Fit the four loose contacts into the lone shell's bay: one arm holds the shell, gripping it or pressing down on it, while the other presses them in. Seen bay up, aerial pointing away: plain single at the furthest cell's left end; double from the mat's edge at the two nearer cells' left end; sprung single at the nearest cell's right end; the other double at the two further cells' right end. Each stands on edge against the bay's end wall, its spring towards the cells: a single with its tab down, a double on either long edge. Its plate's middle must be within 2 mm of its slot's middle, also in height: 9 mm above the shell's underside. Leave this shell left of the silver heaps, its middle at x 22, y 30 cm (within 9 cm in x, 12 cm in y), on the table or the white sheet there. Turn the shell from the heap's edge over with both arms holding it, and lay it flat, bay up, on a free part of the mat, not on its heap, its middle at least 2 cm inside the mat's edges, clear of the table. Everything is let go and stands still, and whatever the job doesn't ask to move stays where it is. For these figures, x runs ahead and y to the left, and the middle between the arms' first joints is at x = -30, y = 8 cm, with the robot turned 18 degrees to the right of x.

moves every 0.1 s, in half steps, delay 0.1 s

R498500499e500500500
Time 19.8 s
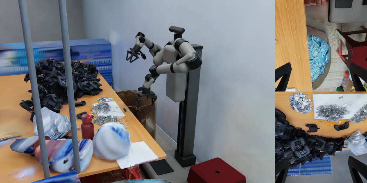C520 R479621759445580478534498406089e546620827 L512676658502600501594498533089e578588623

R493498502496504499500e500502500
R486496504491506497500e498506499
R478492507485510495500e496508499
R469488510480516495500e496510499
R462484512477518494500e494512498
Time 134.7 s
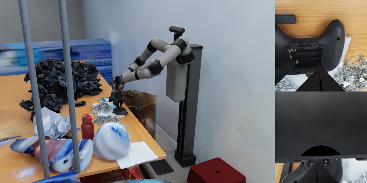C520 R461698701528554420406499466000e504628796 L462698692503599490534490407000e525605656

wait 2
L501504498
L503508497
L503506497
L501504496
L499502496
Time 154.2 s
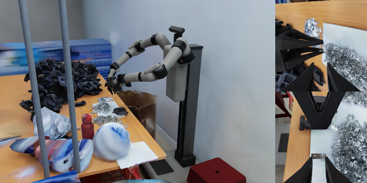C520 R450682732524571434406500465019e503598804 L452671724475571566523571433019e532610647

R498492495 L493514514
R498492495 L493508514
R498492495 L493506513
R497492497 L494508511
R499494497 L494508511
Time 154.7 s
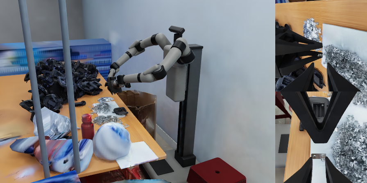C520 R450681732524571434406500466019e503598804 L452674726476571566523570433019e530611649

R498496499 L494508511
L493504508
R498498499 L494502506
L497500503
L499500504
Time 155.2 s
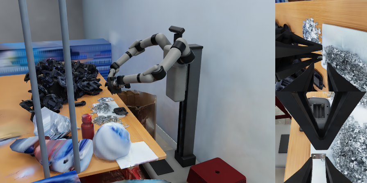C520 R450681732525571434406500465019e503598804 L451675727475571566524570433019e530612650

L497500503
hold
L499500504
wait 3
L501504504
L502508507
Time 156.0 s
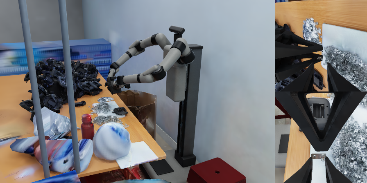C520 R450681732524571434406500465019e503598804 L451675727475571566524570433019e530613650

L503512510500500500494
L504514508500498500494
L503510503
L505510504
L504512506
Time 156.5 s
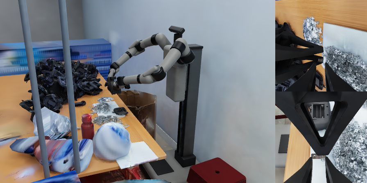C520 R450681732524571434406500465019e503598804 L450677729473570566524571434013e529614651

L504510508
L504512508
L502512505
L502510505
L503508503
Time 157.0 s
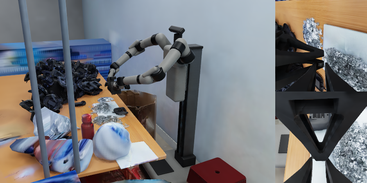C520 R450681732524571434406500466019e503598804 L450678730474570566524571434013e529615652

L504506501
L504506501
L504506499
L504506499
L503504499
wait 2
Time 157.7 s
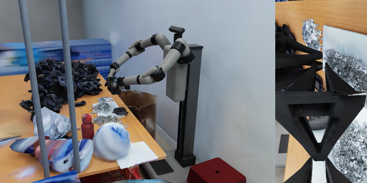C520 R450681732524571434406500466019e503598804 L450679731474571566524571434013e529615652

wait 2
L500500500500502500495
L500500500500502500495
L499498502500500500495
L500498500500500500495
L500498500501500498495
hold
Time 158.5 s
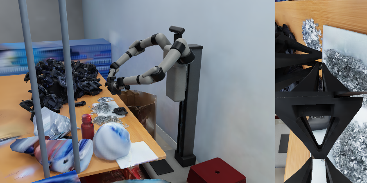C520 R450681732524571434406500466019e503598804 L450679731474570566524571434004e529615653

hold
L503502499498500499506
hold
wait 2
R498500499500500500514
R497500501500500500510
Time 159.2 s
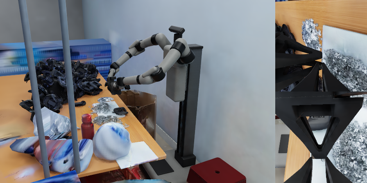C520 R450681732524571434406500466021e503598804 L450679731474571566524570433005e529615653

R497500501500500500506
hold
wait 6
R499488510 L503486484
R495474520 L511474470
R501482498496502501494 L515488452485500495500
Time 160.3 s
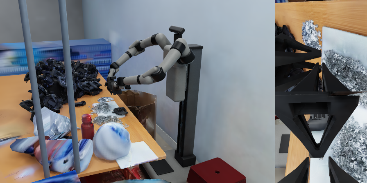C520 R450680733525571434406501465029e503598804 L451678730475571566524571434005e529614651

R510496472490502499494 L516506444472500490500
R523512447487500495491 L519516447466502488500
R530522441487500495494 L519516447465502490500
R530522441487502495491 L519518445464502489500
R529520442489502496494 L519518445464500487500
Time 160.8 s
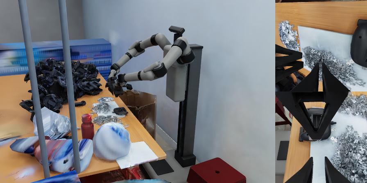C520 R453681725525565428406499466016e502600803 L457681717483587546529550418005e531607648

R529522442489502494493 L518516445466500488500
R531522443489500494500 L516518444465500490500
R530526445487500493492 L518518443465500490500
R528526451489502494495 L518518445466500488500
R518518468493502495500 L506508466479500493500
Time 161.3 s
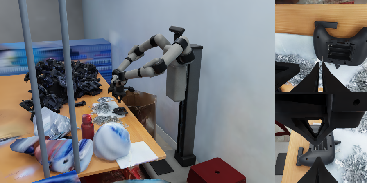C520 R459685711528557422406499466000e501607800 L463686703493598518533519407005e530601648

R509522480 L502508475484500497500
R503528484 L507512481485502495500
R509532482 L508516477485500495500
R508520488 L502508488491500497500
R503516492 L499508496
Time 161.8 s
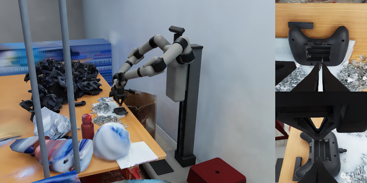C520 R462690705529554421406501466000e500613797 L465690696498600504534505406005e530600649

R499516496 L497508497
R503518492 L499512497
R505516493 L499512497
R502514494 L502512501
R499512496 L502510501
